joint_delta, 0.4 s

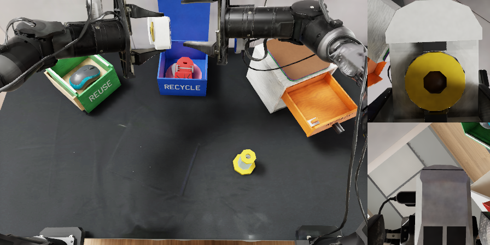R joints 14 113 -89 86 60 19, 434 -3 304, 23 95 -19, -60 -2 -80, 76. L joints -11 98 -72 -82 50 -23, 411 62 305, 42 -85 -33, 63 0 78, 60. Camera -1 -5 718, 44 3 -90, 0 -100 -3

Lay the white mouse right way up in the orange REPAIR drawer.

R502508499510521501501 L501495496489512506489
